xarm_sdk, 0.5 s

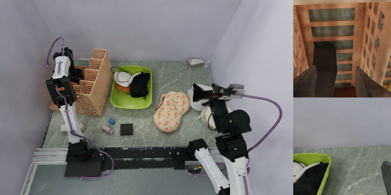R 191 -270 430, 97 13 20, 18 -96 -20, 90. L 477 409 76, 10 15 -98, 99 -14 8, 39. Camera -188 1 957, 52 -4 -85, -2 -100 4
right.set_servo_cartesian([190.6, -270.4, 429.8, -44.9, -73.4, -126.0])
right.set_gripper_position(848)
left.set_servo_cartesian([477.2, 409.5, 75.6, 175.4, -9.1, 82.8])
left.set_gripper_position(366)

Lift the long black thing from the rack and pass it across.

right.set_servo_cartesian([190.6, -270.4, 429.8, -44.8, -73.4, -126.1])
right.set_gripper_position(850)
left.set_servo_cartesian([461.0, 398.1, 73.5, 181.3, -17.4, 87.6])
left.set_gripper_position(362)
